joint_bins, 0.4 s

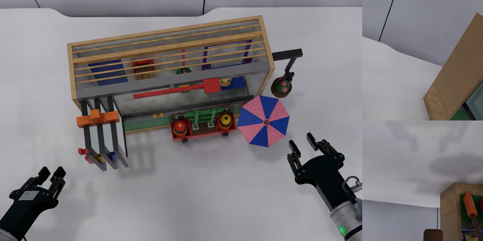R joints -3 79 18 94 -95 -44 136, 331 -218 139, 87 31 -37, -36 93 -8, 28. L joints -20 -70 19 -106 73 71 14, 282 239 141, 81 -31 -50, -9 -90 42, 28. Camera 156 4 868, 30 0 -96, -1 -100 0

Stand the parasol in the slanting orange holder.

126 112 133 148 153 142 112 136 128 128 128 128 128 128 128 134
